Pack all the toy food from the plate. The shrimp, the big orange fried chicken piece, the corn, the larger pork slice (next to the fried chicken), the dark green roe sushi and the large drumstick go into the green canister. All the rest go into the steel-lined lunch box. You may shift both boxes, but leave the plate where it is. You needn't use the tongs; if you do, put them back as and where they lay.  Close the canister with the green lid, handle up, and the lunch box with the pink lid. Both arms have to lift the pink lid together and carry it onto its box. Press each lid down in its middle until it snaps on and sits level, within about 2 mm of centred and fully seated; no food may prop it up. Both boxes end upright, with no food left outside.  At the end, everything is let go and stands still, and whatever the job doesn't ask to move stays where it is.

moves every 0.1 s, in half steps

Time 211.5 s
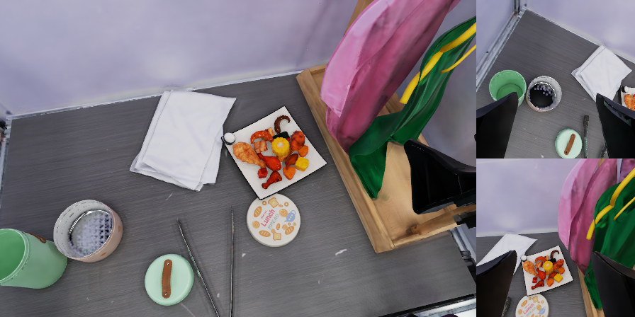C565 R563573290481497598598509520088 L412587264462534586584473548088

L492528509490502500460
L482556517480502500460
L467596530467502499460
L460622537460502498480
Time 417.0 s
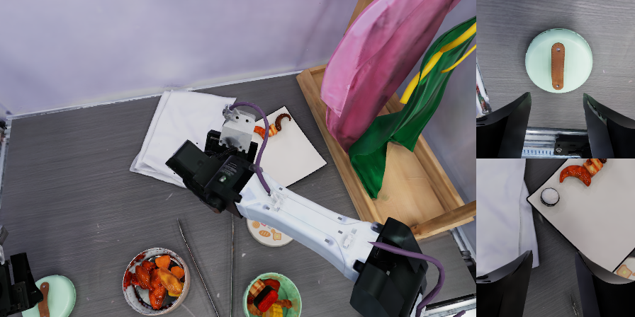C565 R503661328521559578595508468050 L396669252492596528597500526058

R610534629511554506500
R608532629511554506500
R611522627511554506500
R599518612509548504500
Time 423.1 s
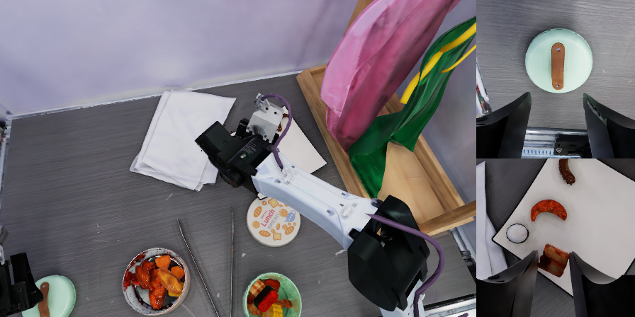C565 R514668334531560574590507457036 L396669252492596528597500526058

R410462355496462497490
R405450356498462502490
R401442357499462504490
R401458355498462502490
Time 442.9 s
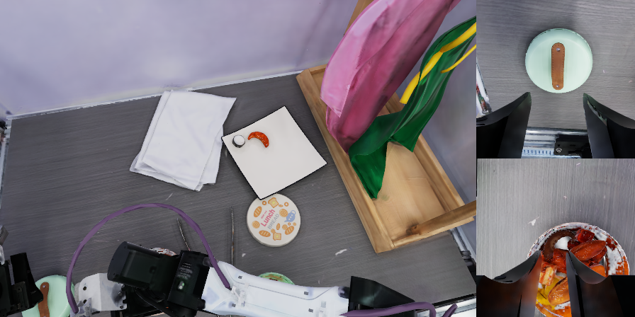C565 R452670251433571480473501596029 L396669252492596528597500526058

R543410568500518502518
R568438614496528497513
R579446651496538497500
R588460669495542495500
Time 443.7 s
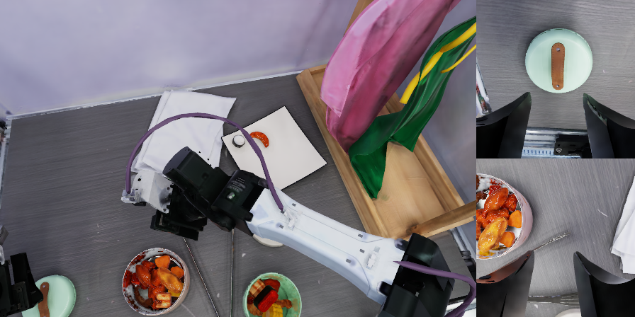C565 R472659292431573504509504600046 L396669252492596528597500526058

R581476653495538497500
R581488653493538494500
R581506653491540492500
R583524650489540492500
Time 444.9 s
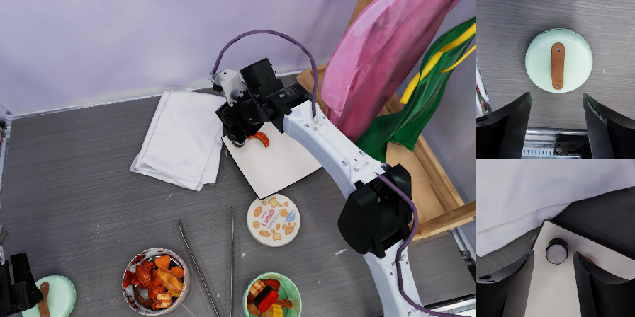C565 R502672352446577533559507581046 L396669252492596528597500526058

R507486504
R506490501
R508492502
R506492501
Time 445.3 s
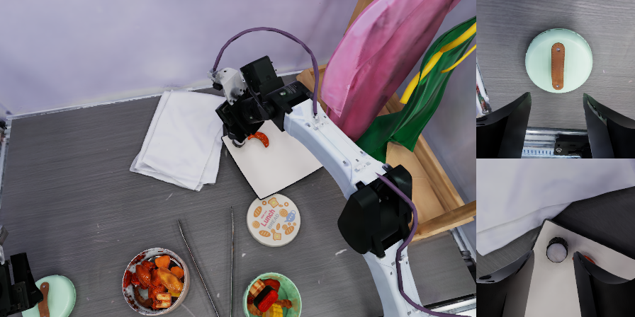C565 R502670352446577533559507580046 L396669252492596528597500526058

R505496503
R502506498
R502510498
R500508498
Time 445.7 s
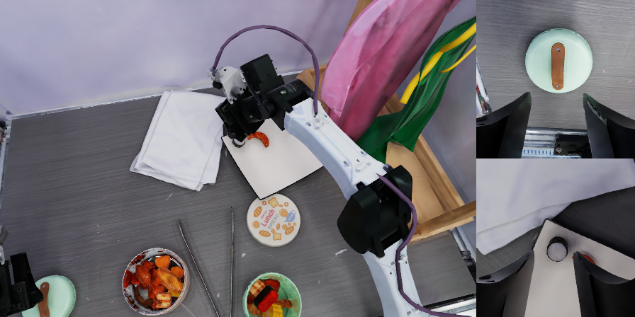C565 R502670352446578533559507580046 L396669252492596528597500526058

R500504500
hold
hold
hold
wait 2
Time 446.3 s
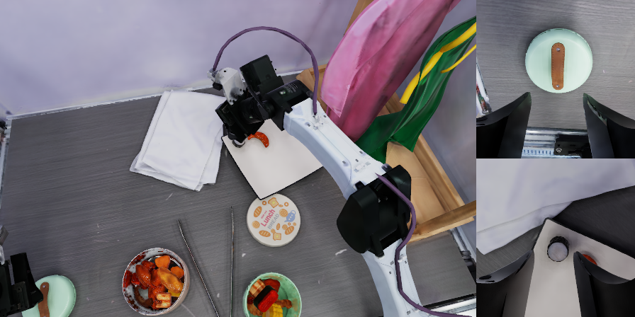C565 R502670352446578532559508581046 L396669252492596528597500526058

R501524504
R505550507
R503574505
R504588503
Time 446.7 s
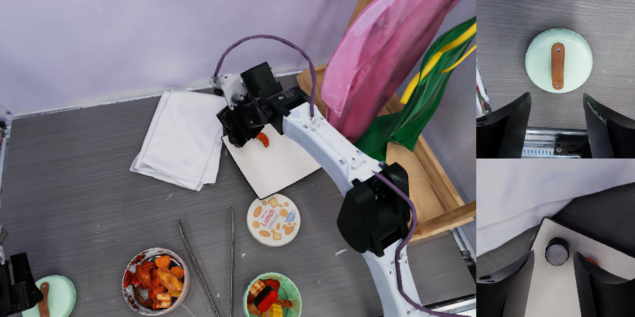C565 R503677351446579530559509580046 L396669252492596528597500526058

R497558505
R494528511507500504500
R494510511509500504500
R496508507506500501500
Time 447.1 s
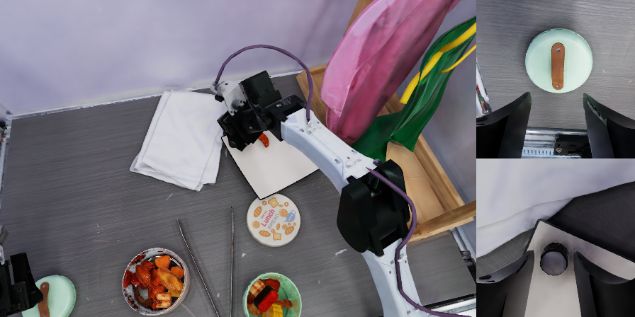C565 R502682352446578532559508580046 L396669252492596528597500526058

R500510502
hold
hold
R500504498
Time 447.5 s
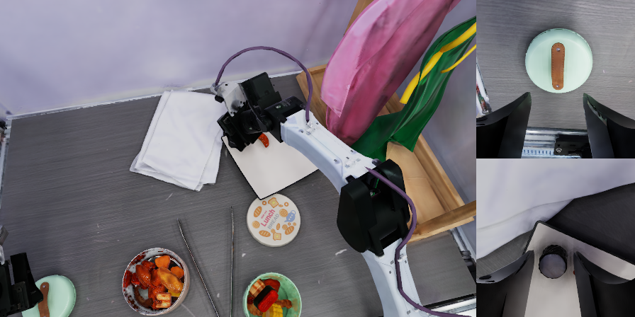C565 R502683352445577532559508580046 L396669252492596528597500526058

hold
hold
R502494502
R502494502
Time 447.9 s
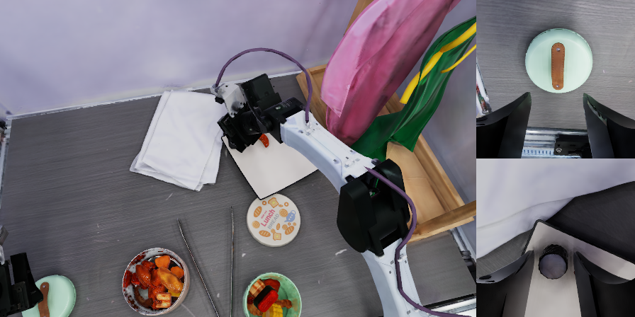C565 R502684352446578532559508580046 L396669252492596528597500526058

R502494502502500500460
R502494502502500500460
R502494500502500500466
R500494500502500500468
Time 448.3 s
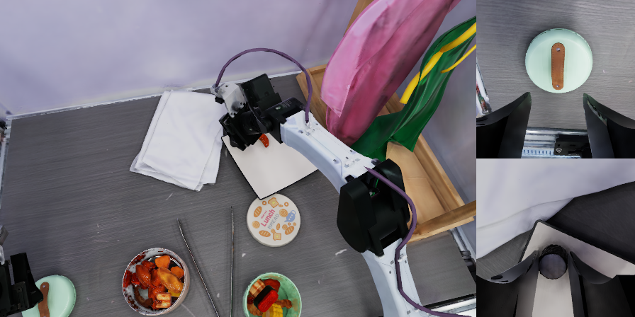C565 R502684352445577532559508580033 L396669252492596528597500526058

R500494500502500500468
R502494500500500500468
R506444501502502500490
R508396502504504501490
R480372478511510506490
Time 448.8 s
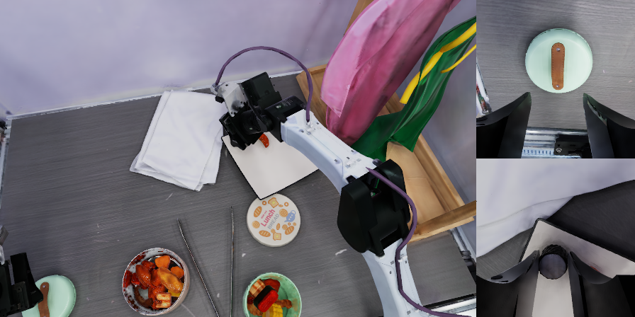C565 R503683352446578532559508580033 L396669252492596528597500526058

R452358457521514515490
R430384414521518517490
R400418381521514519490
R387454366517514518490
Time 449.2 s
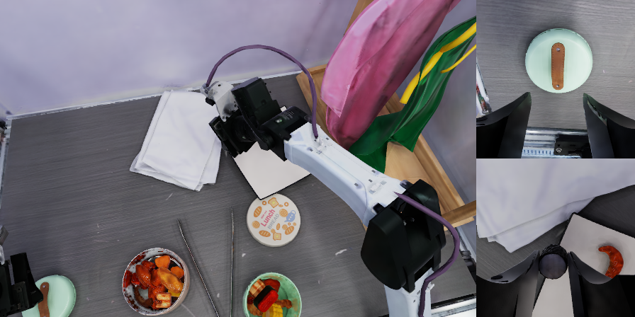C565 R495666337445573541562503578033 L396669252492596528597500526058

R395474366513516515490
R405476376511520515490
R410466383513522517490
R410458383515524517490
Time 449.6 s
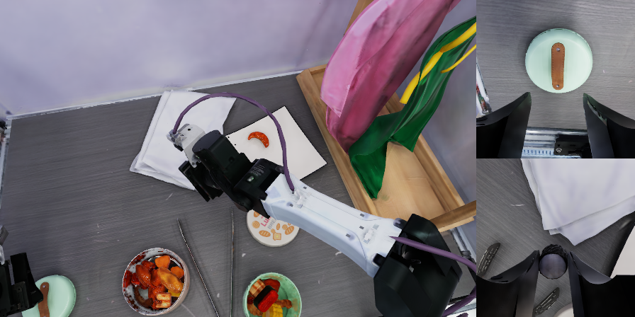C565 R483667316445571543563502577033 L396669252492596528597500526058

R411456379517524518490
R407462379515524517490
R406470381515524517490
R410474381513522515490
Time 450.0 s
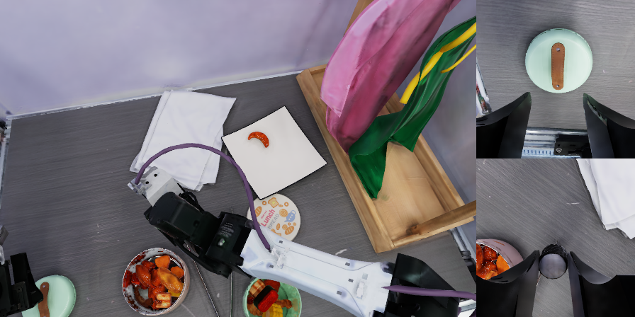C565 R467664290443565550566500575033 L396669252492596528597500526058

R413476378513520515490
R421486390510514510490
R425498401507508507490
R452512445504510503490
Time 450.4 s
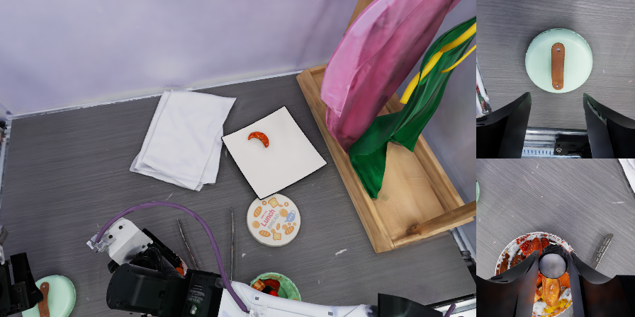C565 R455660270439559553566500575033 L396669252492596528597500526058

R479522481502512498490
R495518505501512496490
R496510511502510498490
R494510509500508498490
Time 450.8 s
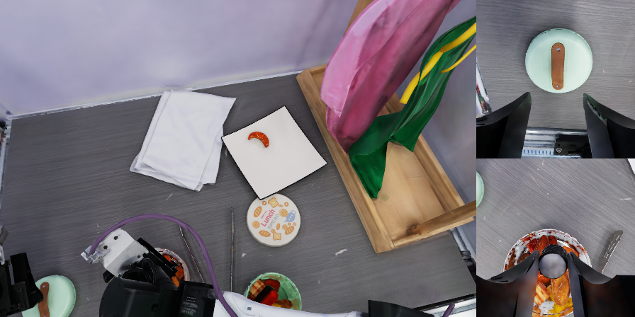C565 R454661268440559554567500574033 L396669252492596528597500526058

R492510509500508498490
R493510507500508498490
R497508505
R502504502
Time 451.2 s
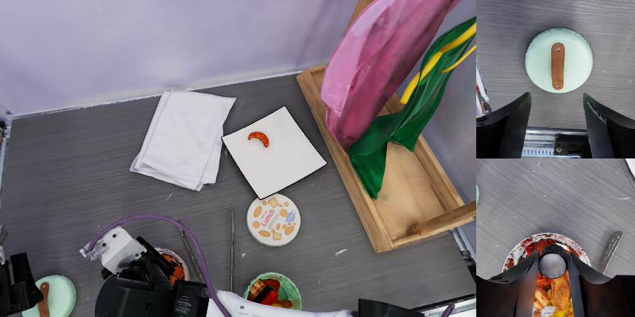C565 R453663269443560556570499572033 L396669252492596528597500526058

R500500500
R498496498
R498496498
hold
